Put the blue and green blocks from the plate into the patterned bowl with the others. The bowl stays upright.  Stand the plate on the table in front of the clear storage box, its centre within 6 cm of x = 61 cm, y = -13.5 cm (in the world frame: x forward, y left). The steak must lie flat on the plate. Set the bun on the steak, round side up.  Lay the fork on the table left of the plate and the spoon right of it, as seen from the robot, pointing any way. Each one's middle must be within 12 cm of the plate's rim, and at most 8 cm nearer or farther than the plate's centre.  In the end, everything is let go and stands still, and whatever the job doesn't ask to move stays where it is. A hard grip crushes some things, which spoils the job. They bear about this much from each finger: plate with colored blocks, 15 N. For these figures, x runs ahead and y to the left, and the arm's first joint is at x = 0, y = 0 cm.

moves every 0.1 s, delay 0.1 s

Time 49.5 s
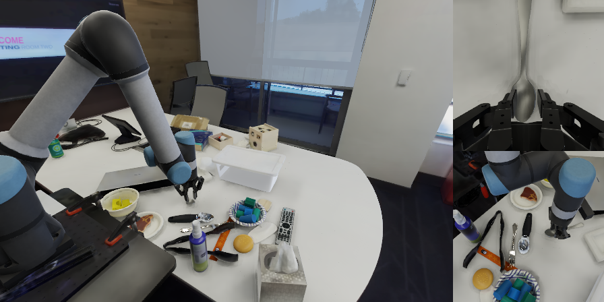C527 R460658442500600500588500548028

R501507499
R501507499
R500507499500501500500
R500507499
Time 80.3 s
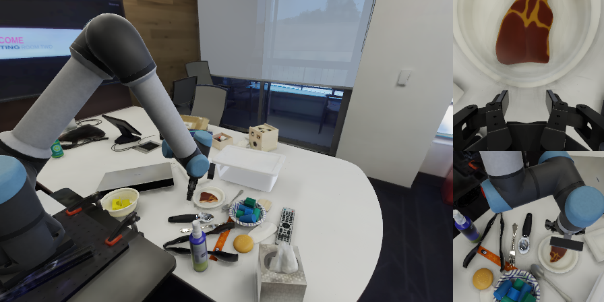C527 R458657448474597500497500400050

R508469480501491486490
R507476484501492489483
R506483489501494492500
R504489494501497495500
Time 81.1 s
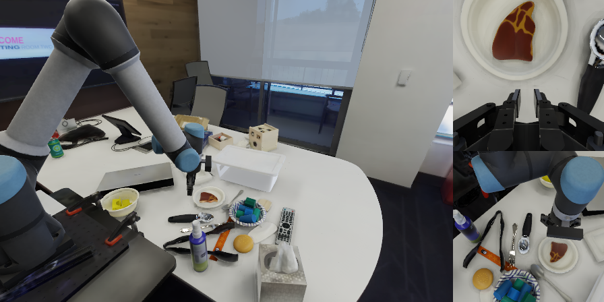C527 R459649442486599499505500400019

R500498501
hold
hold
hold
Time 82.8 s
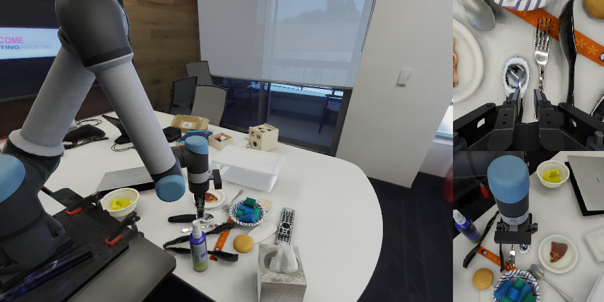C527 R474649408499600500514501401019

R504499489
R502499494
R502499497
R501499498
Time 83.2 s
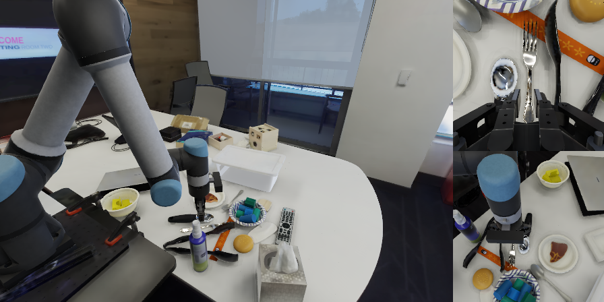C527 R475649404500600500515500401019

R501500499
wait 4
R501505500
R501509499
R502513498
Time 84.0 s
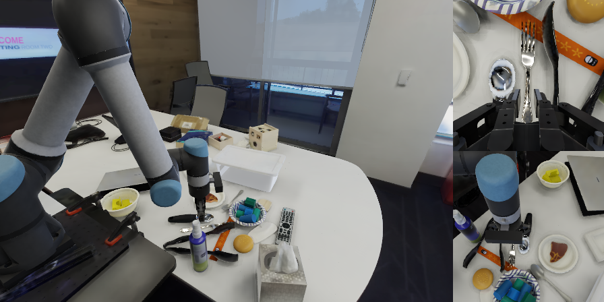C527 R476649404500600500514500401019

R502515498
R502514498
R501514498
R501514499
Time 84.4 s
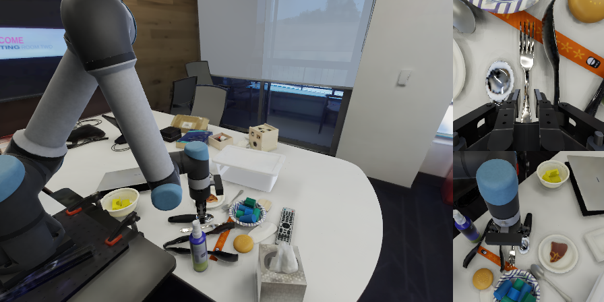C527 R476652403500600500514500401019

R500513499
R500513499
R500512500
R500511500
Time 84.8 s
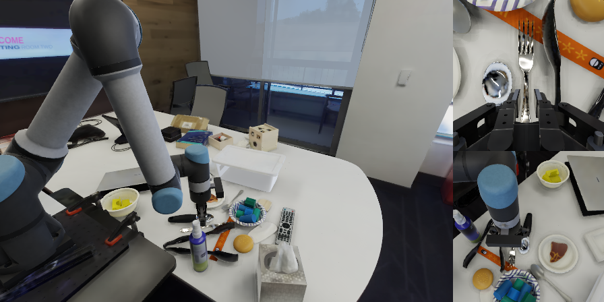C527 R476655403500600500514500401019

R500510500
R500509500
R499508500
R499508500
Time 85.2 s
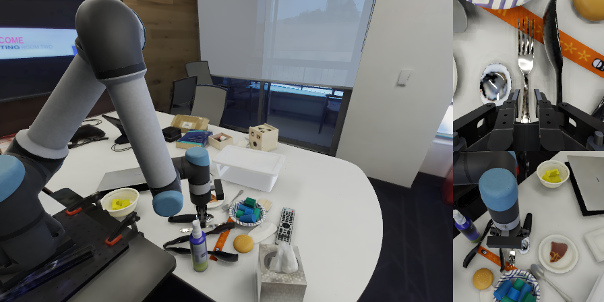C527 R476657403500600500514500401019

R499507500
R499507500
R500506500
R500506500
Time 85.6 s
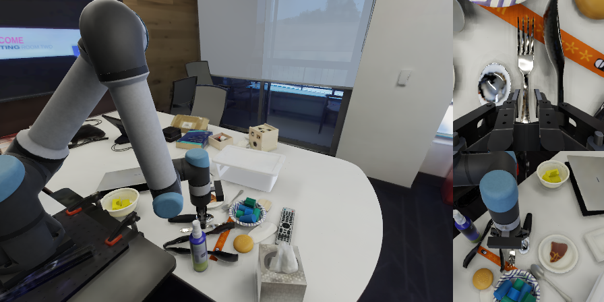C527 R476658403500600500514500401019

R500506500
R500506500
R499506500
R499506500
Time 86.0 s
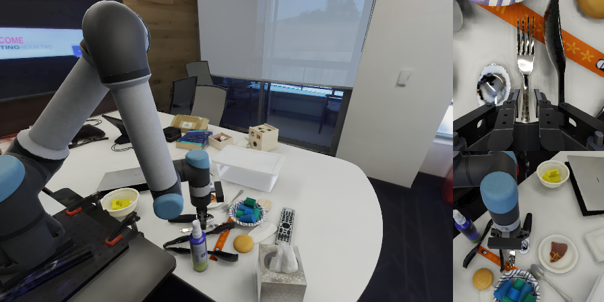C527 R476659403500600500514500401019

R499506500
R499506500
R500506500
R500505500
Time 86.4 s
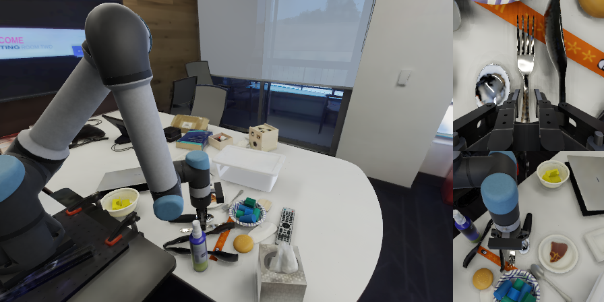C527 R476660403500600500514500401019

R500504500
R499503500
R499502500
R499502500
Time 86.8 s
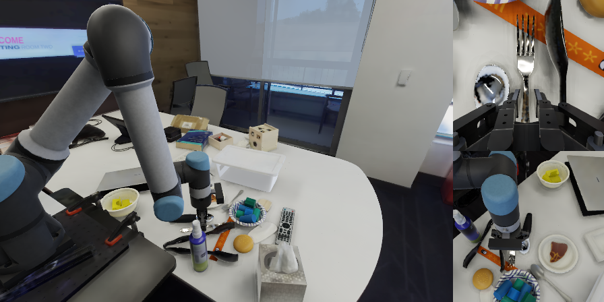C527 R476661403500600500514500401019

hold
hold
hold
hold
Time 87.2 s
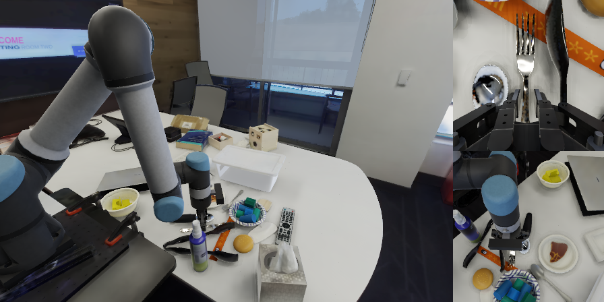C527 R476661403500600500514500401019

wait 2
R500500500500501500481
R500500500500501500481
R500500500500501500481
hold
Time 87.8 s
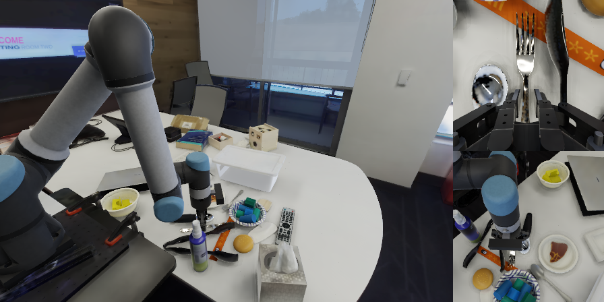C527 R476661403500600500514500401014

R500498500500500500491
R500498500500500500491
R500498500500500500491
R500498500
R500498500
R500498500
hold
R500480500
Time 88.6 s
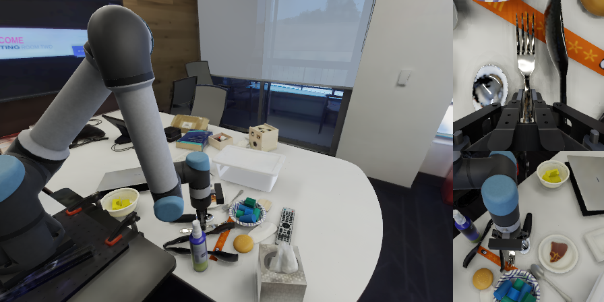C527 R476661403500600500514500401009

R500461500
R495454508
R490452516
R490465515
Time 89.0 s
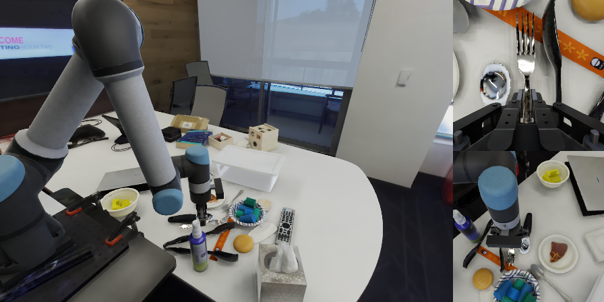C527 R476654403500600500514500401009

R492477513
R495488508
R497495505
R498498503
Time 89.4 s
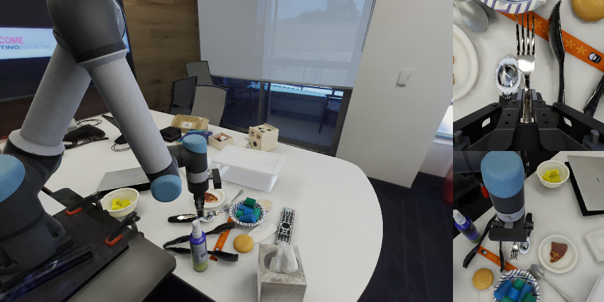C527 R474647406500600500513500401009

R498500502
R499500501
hold
hold
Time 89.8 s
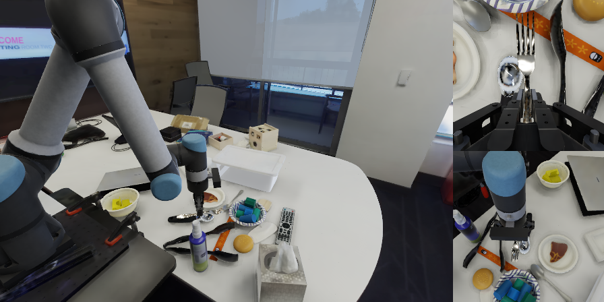C527 R474646407500600500514500401009

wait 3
R497501509500494500491
R488503533500480500491
R473505566500460500491
R454508596500442500491
R437509615500429500491
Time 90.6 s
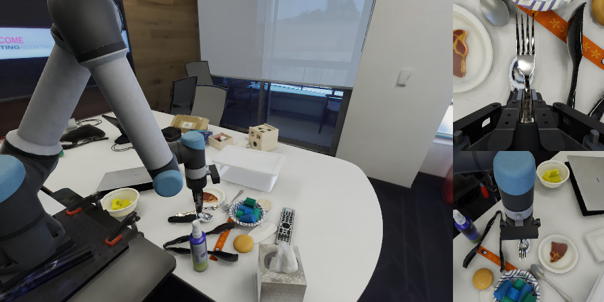C527 R471647414500600500528500404009

R446508594500442500491
R442508588500444500491
R451507568500456500491
R463506547500469501491
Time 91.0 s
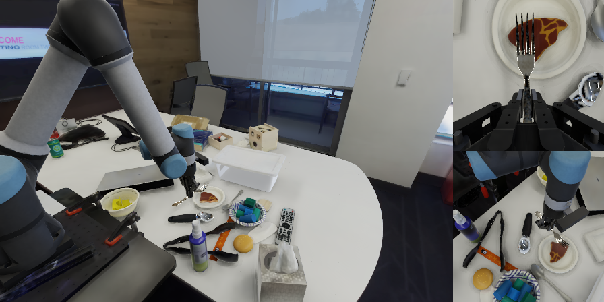C527 R459648438500600500572500431009

R476504530500481501491
R487503516500490501491
R493502508500495500491
R497502504
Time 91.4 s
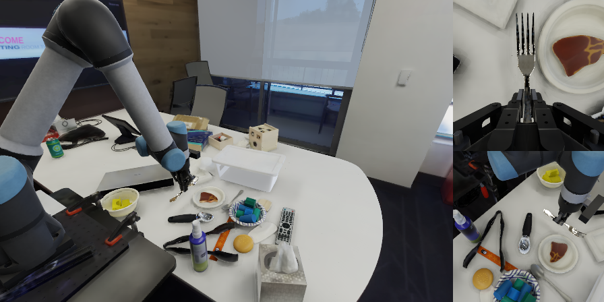C527 R452649447500600500585500447009

R498502502
R500502501
hold
hold
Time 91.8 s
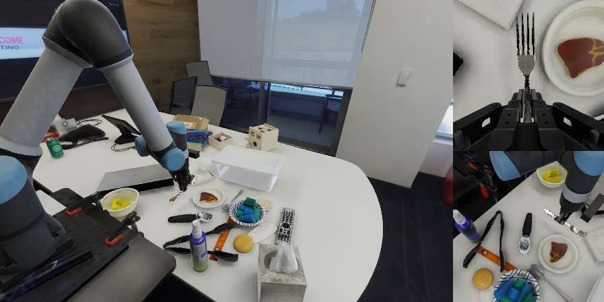C527 R451649448500600500586500448009

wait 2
R501506499
R500511499
R500517499
R500521499
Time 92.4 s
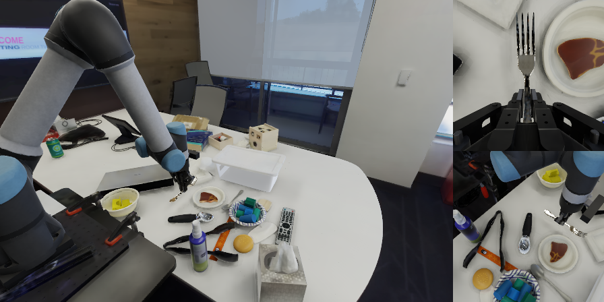C527 R451651448500600500586500448009

R500523499
R501524499
R501521499
R501517500
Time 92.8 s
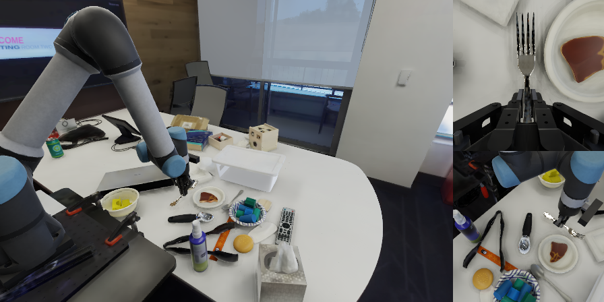C527 R451656448500600500586500448009

R501514500
R501510499
R500507499
R500504499500500500515
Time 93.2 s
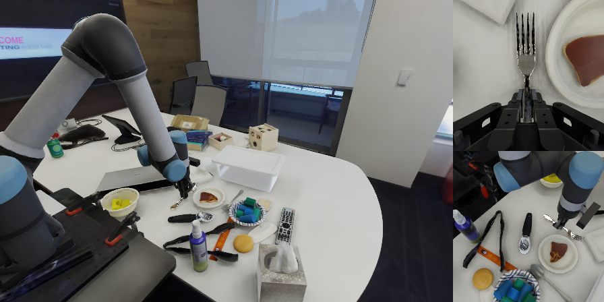C527 R451660448500600500586500448009

R500502499500500500515
R501501499500500500515
R501500499500500500515
R501499499500500500507
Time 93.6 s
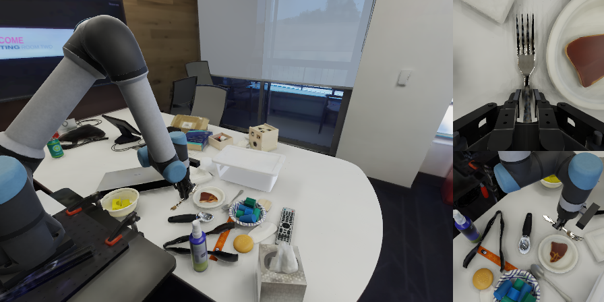C527 R451660448500600500586500448020

R501497500
R500486500
R500474500
R512459489500501500540
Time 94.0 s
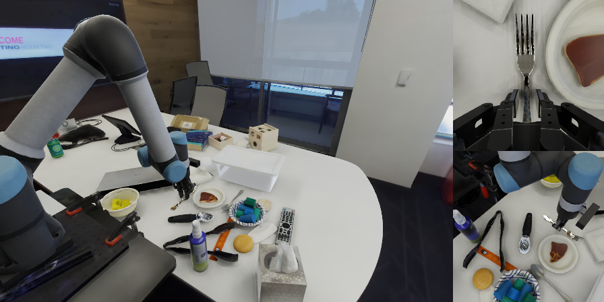C527 R451660448500600500586500448024

R523447477500501500540
R522455478500500500540
R517467482500500500540
R510480489500500500540
